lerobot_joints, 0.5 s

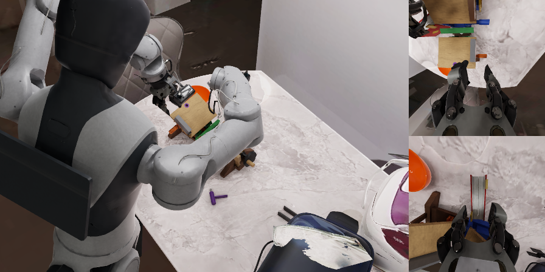R joints 1 -80 -19 -48 20 32 42, 621 -90 108, 41 5 -91, 10 -99 0, 53. L joints -43 -73 53 -99 12 -26 -17, 430 64 212, 14 -28 -95, -95 23 -20, 32. Camera -613 -669 1398, 60 35 -72, 50 -87 0
{"right_j1.pos": 1.0, "right_j2.pos": -80.0, "right_j3.pos": -18.9, "right_j4.pos": -48.5, "right_j5.pos": 19.5, "right_j6.pos": 31.6, "right_j7.pos": 41.8, "right_grip.pos": 44, "left_j1.pos": -43.1, "left_j2.pos": -72.8, "left_j3.pos": 53.1, "left_j4.pos": -99.1, "left_j5.pos": 12.1, "left_j6.pos": -26.3, "left_j7.pos": -17.3, "left_grip.pos": 27}

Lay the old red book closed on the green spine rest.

{"right_j1.pos": 0.3, "right_j2.pos": -80.8, "right_j3.pos": -18.9, "right_j4.pos": -46.8, "right_j5.pos": 19.5, "right_j6.pos": 30.8, "right_j7.pos": 41.7, "right_grip.pos": 45, "left_j1.pos": -43.1, "left_j2.pos": -72.8, "left_j3.pos": 53.1, "left_j4.pos": -99.1, "left_j5.pos": 12.1, "left_j6.pos": -26.3, "left_j7.pos": -17.3, "left_grip.pos": 27}
